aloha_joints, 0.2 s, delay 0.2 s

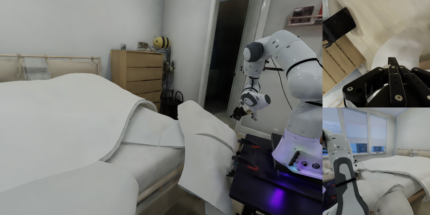R joints -40 51 -26 -110 132 139 157, 328 -594 89, 61 -42 -67, -21 72 -66, 0. Camera 200 809 561, 49 -81 -32, -85 -53 6
[-0.696, 0.893, -0.451, -1.914, 2.309, 2.427, 2.740, 0.00]

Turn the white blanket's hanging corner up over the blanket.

[-0.746, 0.998, -0.390, -1.851, 2.340, 2.393, 2.747, 0.00]
